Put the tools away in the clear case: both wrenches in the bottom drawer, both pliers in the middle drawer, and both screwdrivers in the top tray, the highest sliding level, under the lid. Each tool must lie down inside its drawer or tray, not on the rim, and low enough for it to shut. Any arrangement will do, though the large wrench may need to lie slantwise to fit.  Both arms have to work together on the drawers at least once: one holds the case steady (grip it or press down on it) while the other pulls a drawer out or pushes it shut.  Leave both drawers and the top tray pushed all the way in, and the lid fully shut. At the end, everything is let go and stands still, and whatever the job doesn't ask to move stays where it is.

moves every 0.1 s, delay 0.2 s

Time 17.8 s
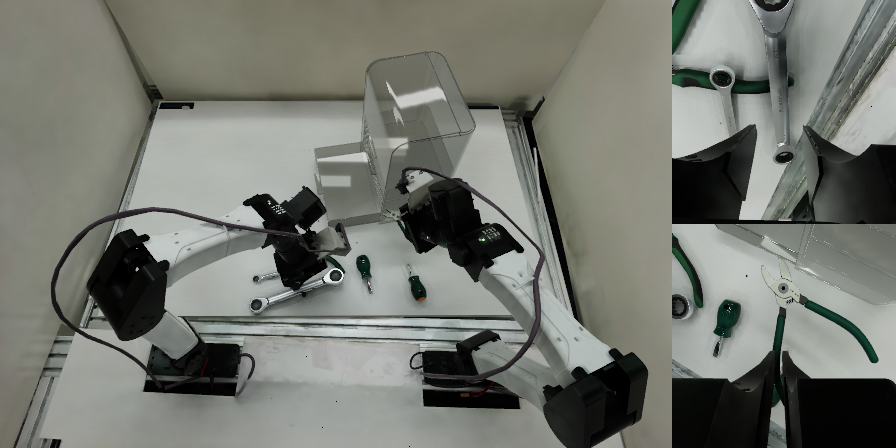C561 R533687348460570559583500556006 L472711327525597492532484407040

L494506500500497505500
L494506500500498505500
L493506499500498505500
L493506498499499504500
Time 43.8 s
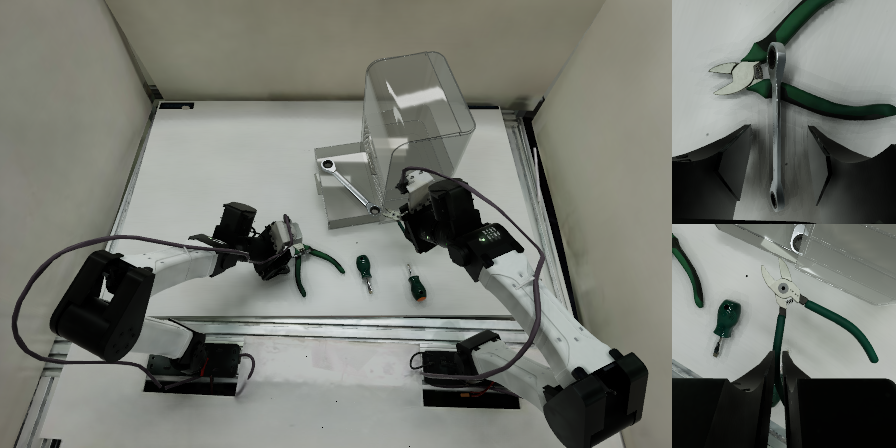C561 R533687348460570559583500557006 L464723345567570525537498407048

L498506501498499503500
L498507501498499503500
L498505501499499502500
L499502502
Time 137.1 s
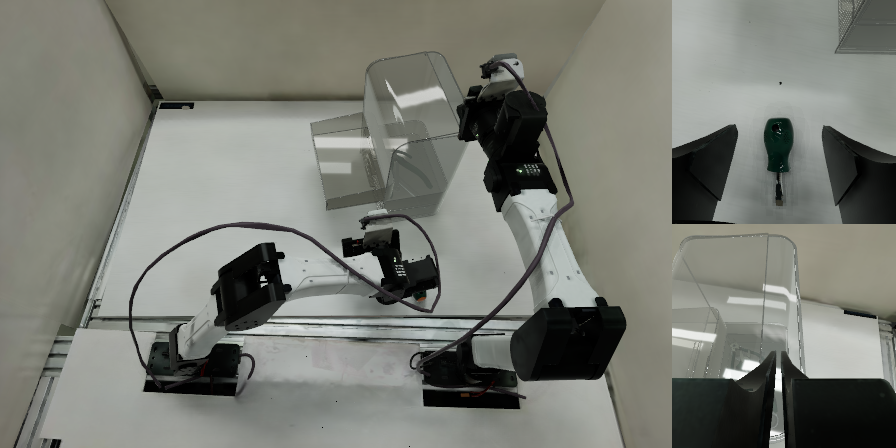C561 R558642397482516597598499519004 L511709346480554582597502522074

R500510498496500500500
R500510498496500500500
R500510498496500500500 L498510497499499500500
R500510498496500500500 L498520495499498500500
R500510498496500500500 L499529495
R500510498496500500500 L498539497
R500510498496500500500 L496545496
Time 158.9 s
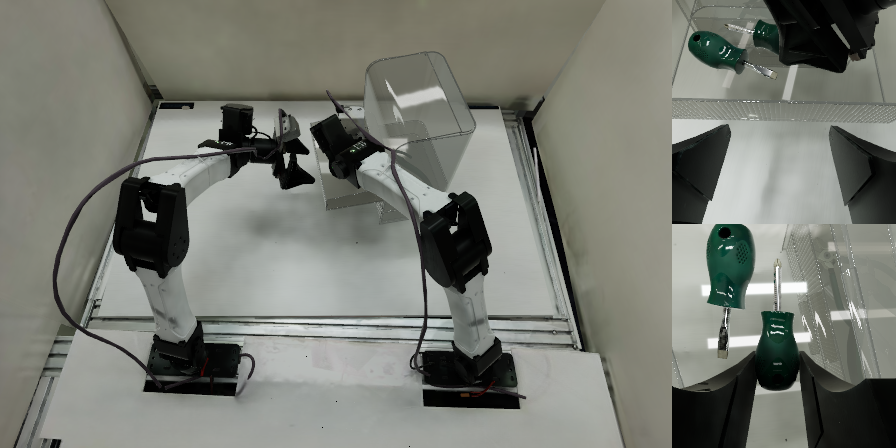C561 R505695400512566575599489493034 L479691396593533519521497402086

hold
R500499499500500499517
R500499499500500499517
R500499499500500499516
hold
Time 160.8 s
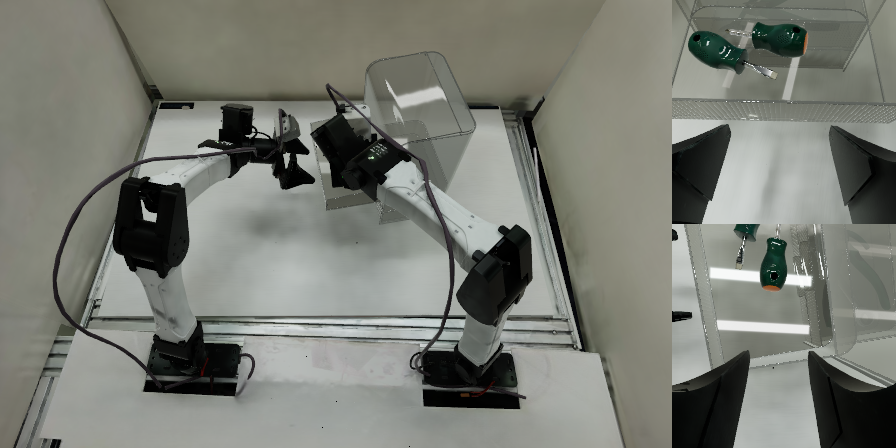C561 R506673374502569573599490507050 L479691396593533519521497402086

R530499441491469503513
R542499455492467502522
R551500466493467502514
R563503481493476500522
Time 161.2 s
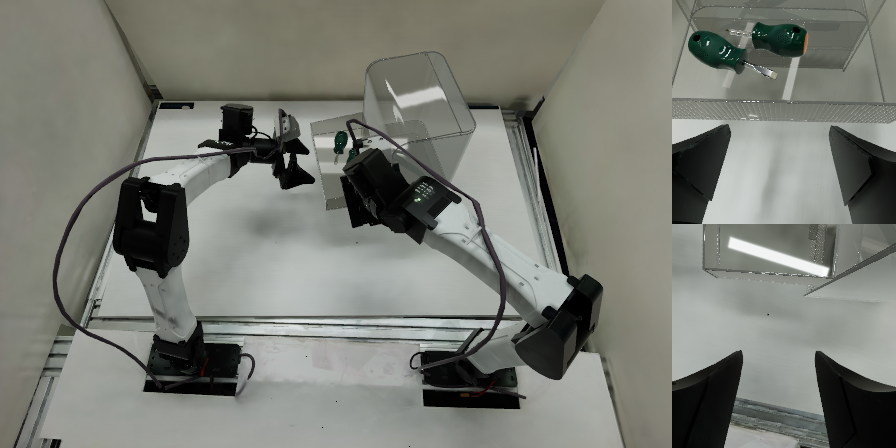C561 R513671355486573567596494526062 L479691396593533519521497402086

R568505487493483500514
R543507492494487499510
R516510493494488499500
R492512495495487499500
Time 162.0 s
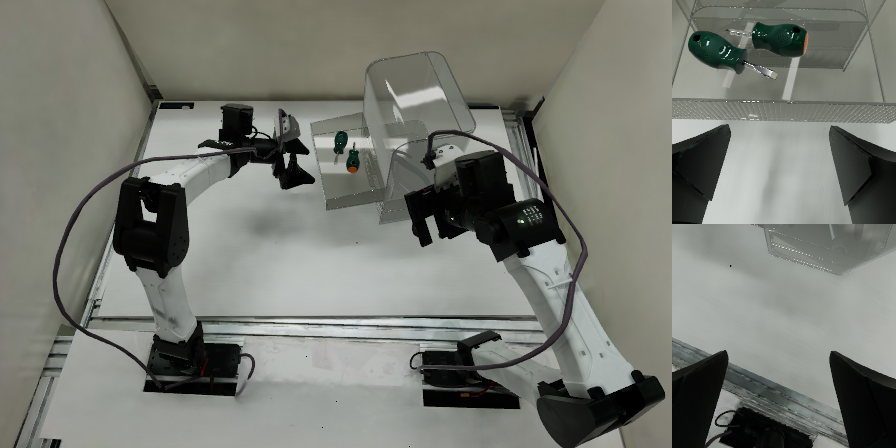C561 R543668345471575559589498545087 L479691396593533519521497402086

R495506503
R497500503
R498498503
R499497503
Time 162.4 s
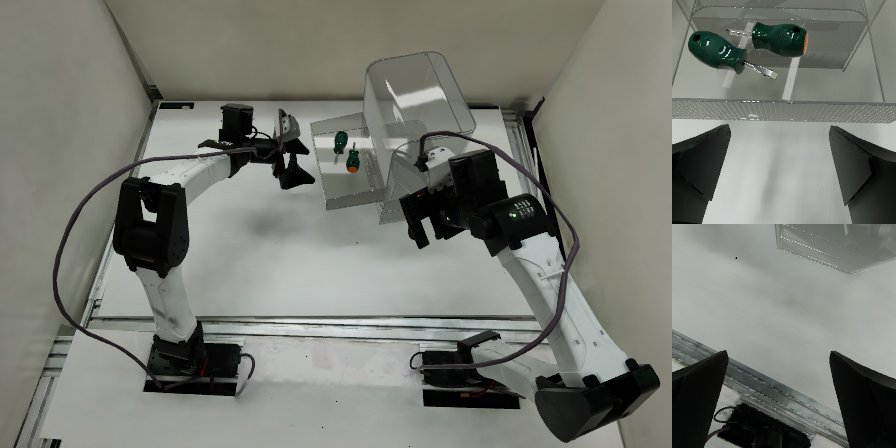C561 R541671345469578555587500549087 L479691396593533519521497402086

R499497503
R500498502
R500498501
hold
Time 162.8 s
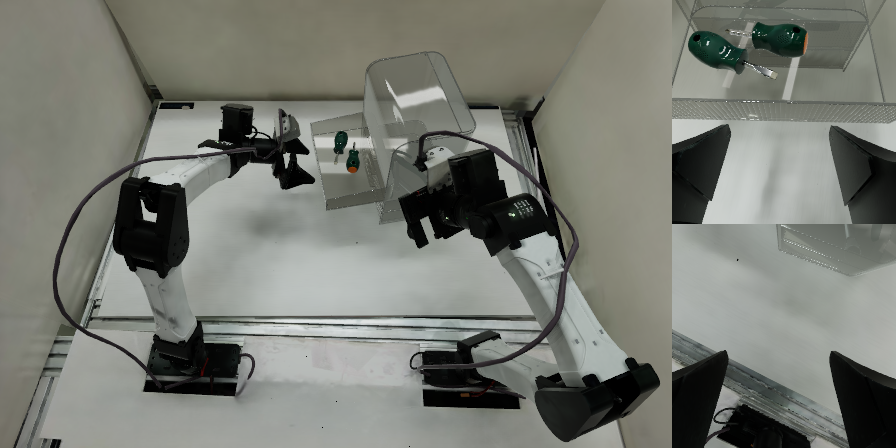C561 R541670345469577555587500549087 L479691396593533519521497402086

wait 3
L509502501
L518505503
L525507506
L532506507
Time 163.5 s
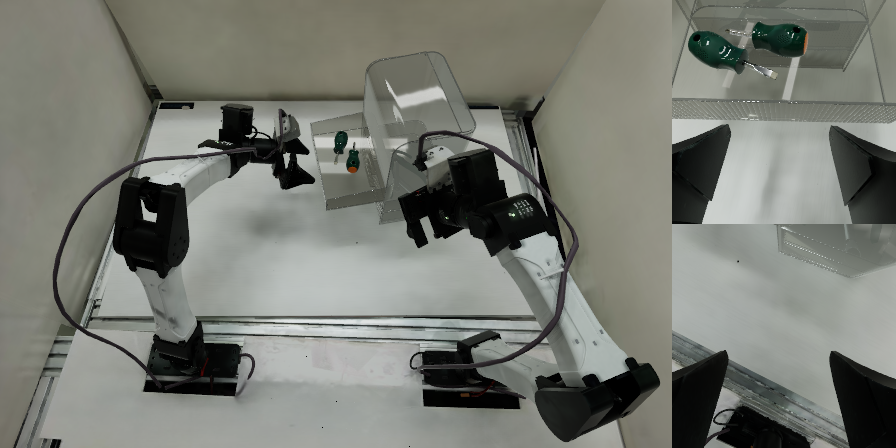C561 R540670345468577555587500550087 L480691396593533519521497402086

L534502509
L535499511
L537496512
L538496512
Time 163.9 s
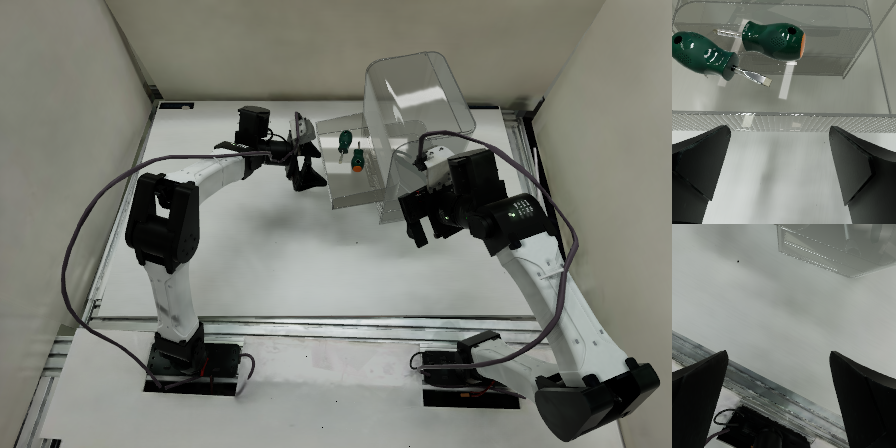C561 R540670345468577555587500550087 L488694397592534517520496402086

L538496513
L538496512
L538495512
L538495512
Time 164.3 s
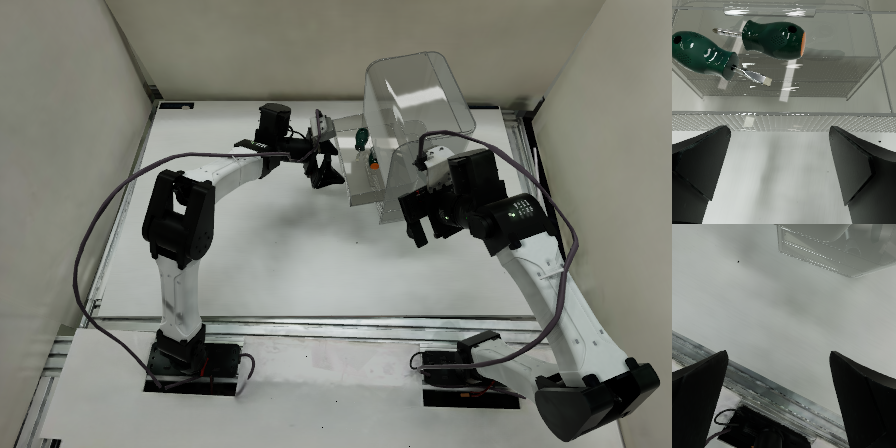C561 R540670345468577555587500549087 L498695399592534517519496402086

L535495511
L533495511
L527496509
L524496508
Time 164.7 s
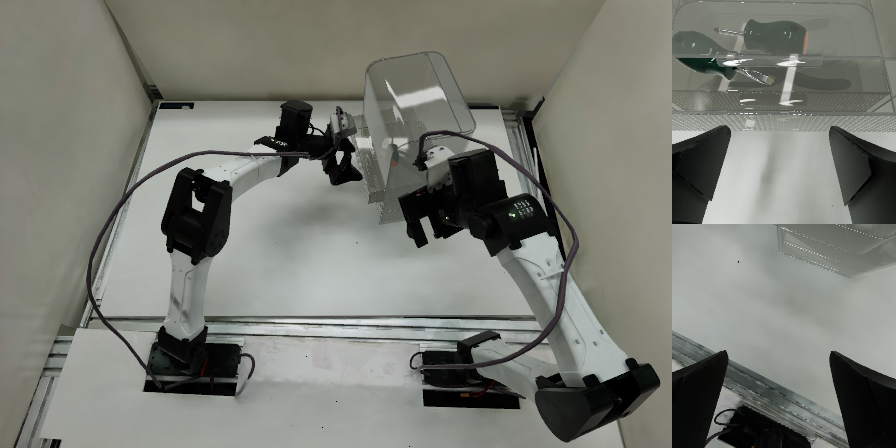C561 R540670345468577555587500549087 L510695401592534517519497402086

L521496506
L520497506
L515497504
L510498502
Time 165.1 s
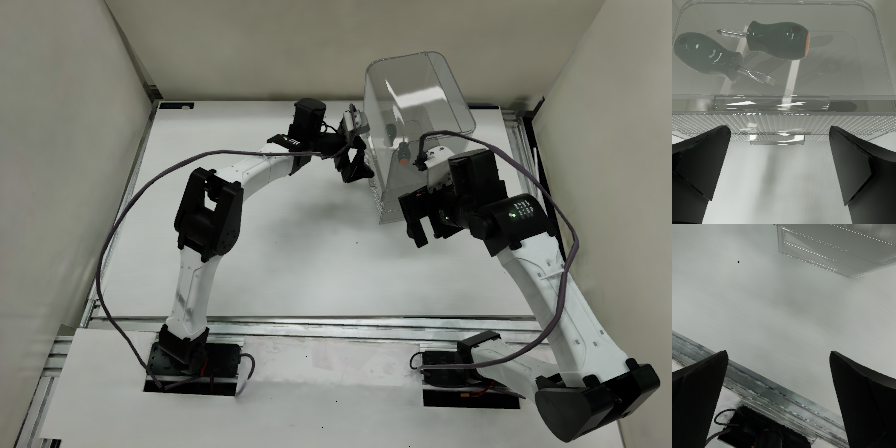C561 R540670345468577555587500549087 L517695403592534518519498402086

L505498501
L504497501
L504497501
L504497501
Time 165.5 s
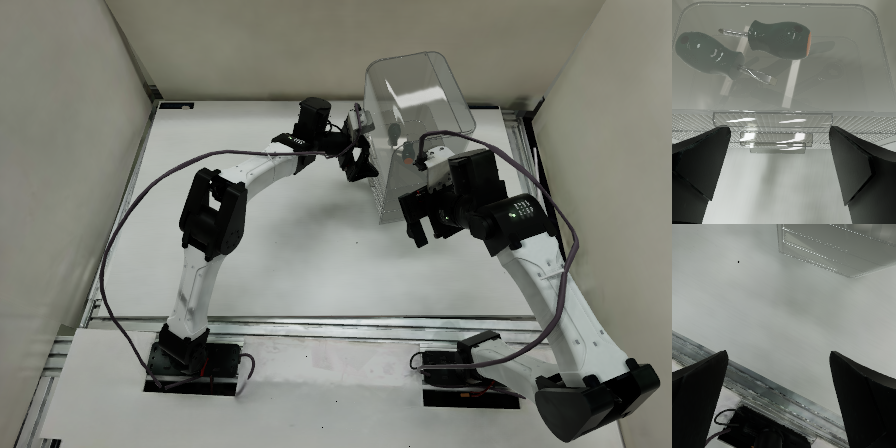C561 R540670345468577555587500549087 L519695404592534518520497402086

L504497501
L504497501
L504497501
L504497501
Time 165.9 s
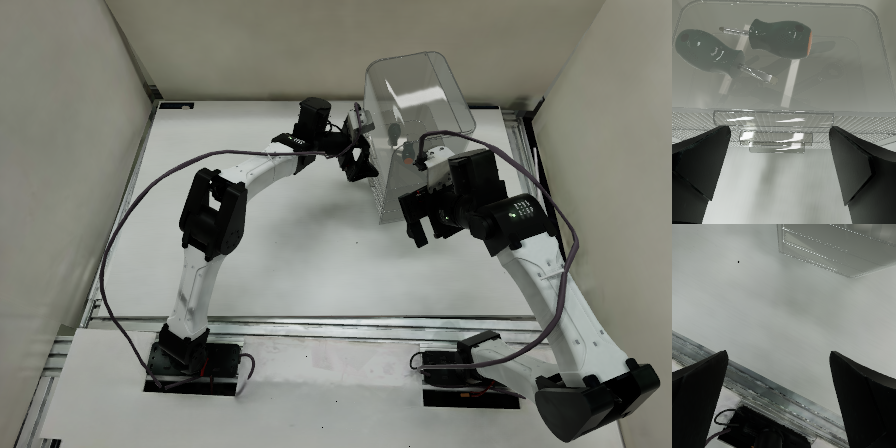C561 R540670345468577555587500549087 L519695404592534518521496402086

L504496501
L504496500
L504497500
L494496498
L485496496
L473494493
L462491490
L445477486501502500500
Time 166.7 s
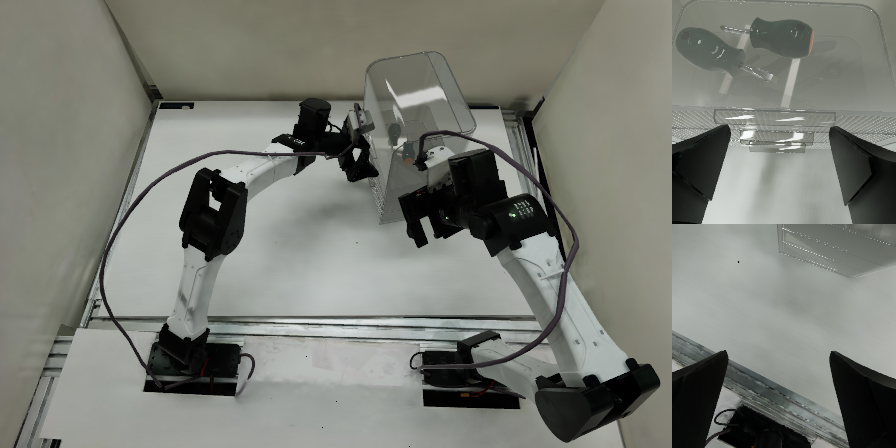C561 R540670345468577555587500549087 L518696404592534519521496402087

L433461486503502499500
L423452487503502498500
L421454483
L443471481499504500500
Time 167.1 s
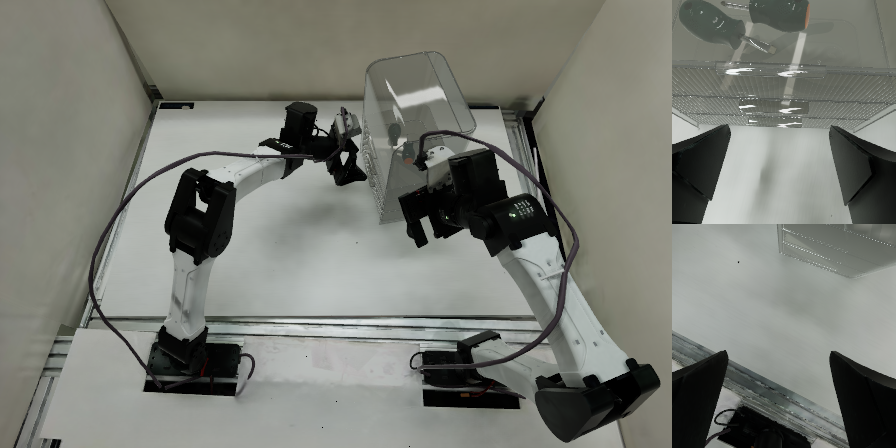C561 R540670345468577556587500549087 L508693402592534521523497403087

L465490479496505501500
L481505478494505501500
L487511478493505501500
L488509480493505501500
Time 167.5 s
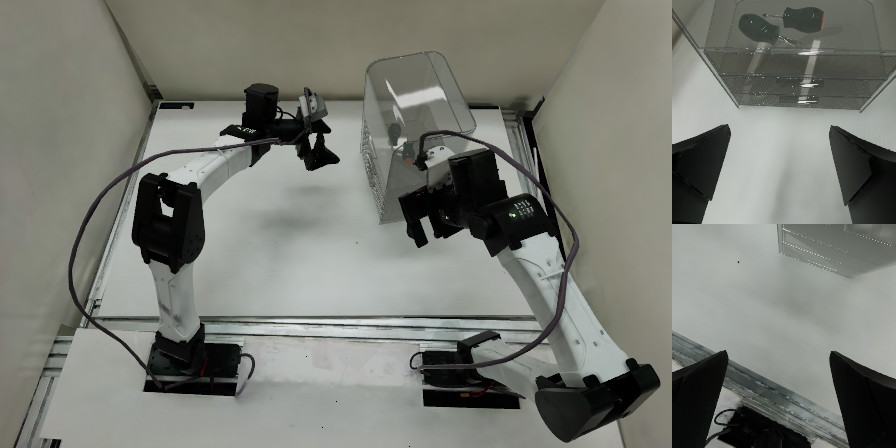C561 R540670345468577556587500549087 L494681404592531525525503403087

L488505482494504501500
L490501484495504500500
L491499488497502500500
L492497494
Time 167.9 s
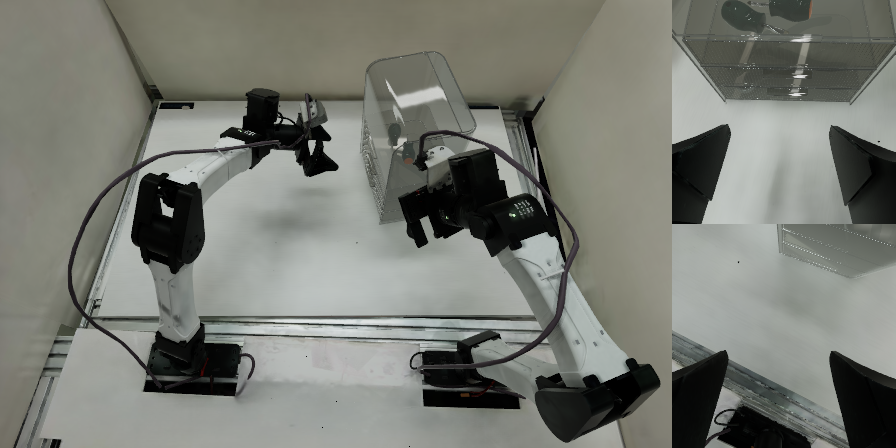C561 R540670345468577556587500549087 L493684400592533520522499402087

L494498500
L497500502
L500502502
L501502502
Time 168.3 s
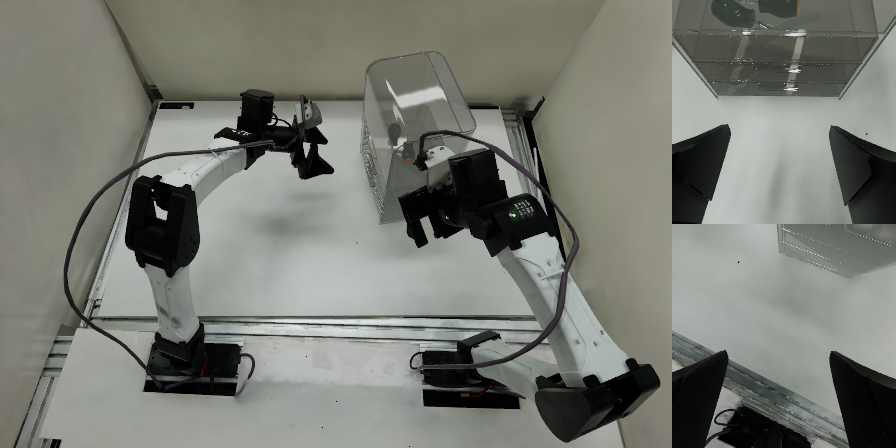C561 R540670345468577556587500549087 L491683398593533518520497402087

L501502502
L501502502
L501502502
L501502502
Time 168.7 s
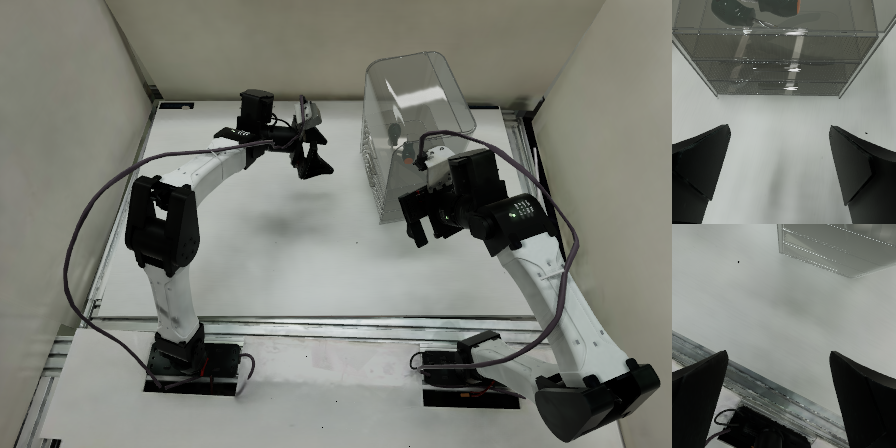C561 R540670345468577556587500549087 L491683398593533518520497402087

L501501502
L501501502
L501501502
L501501502
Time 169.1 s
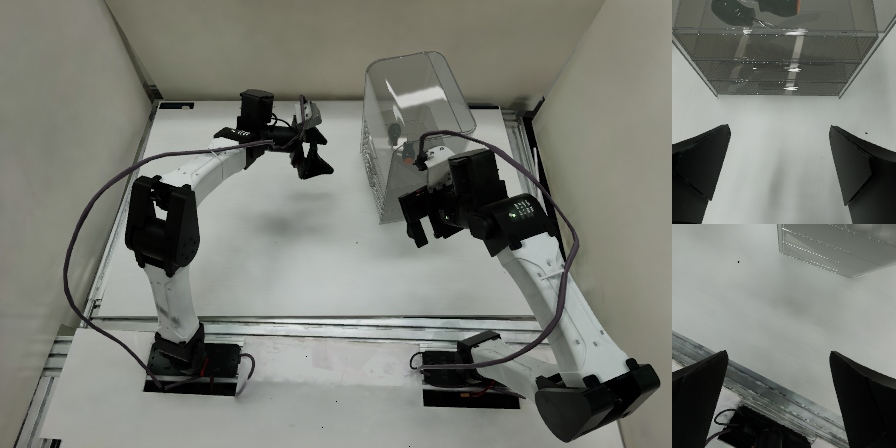C561 R540670345468577556587500549087 L491683398593533518520497402087

L501501502
L501501502
L501501502
L500501502
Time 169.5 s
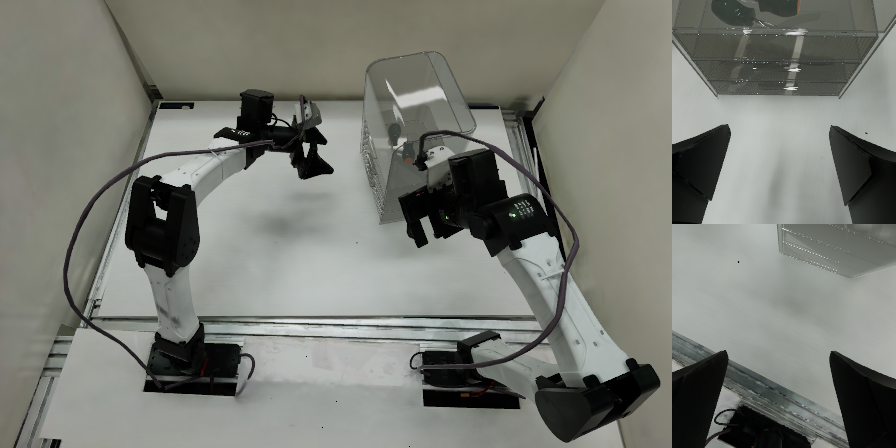C561 R540670345468577556587500549087 L491683398593533518520497402087

L500501502
L500501502
done
